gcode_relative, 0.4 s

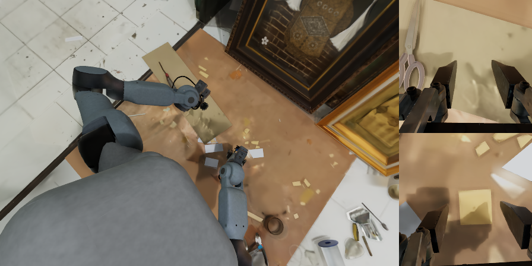R 401 79 47, 45 23 -86, 43 -90 -2, 59. L 384 394 133, 35 12 -93, 31 -95 0, 38. Camera 108 11 1199, 15 23 -96, 84 -55 0

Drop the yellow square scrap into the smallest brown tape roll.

T1 G91 G1 X0.2 Y0.4 Z-6.6 A-0.2 B-0.3 C0.0 S58.1
T2 G91 G1 X0.1 Y-0.1 Z-0.1 A0.0 B0.0 C0.0 S38.8
